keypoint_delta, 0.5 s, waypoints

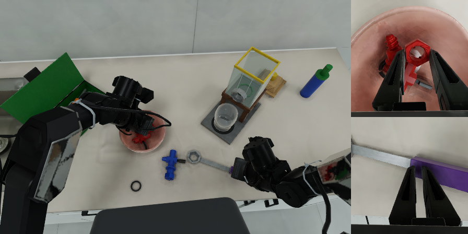R 190 689 183, -23 90 38, 93 32 -18, 4. L -89 659 317, 39 90 22, 81 -22 -54, 28. Camera 722, 0 88 47, 100 0 0

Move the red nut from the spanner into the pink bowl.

R500500500504501499496499501 L499506500512498491487504508
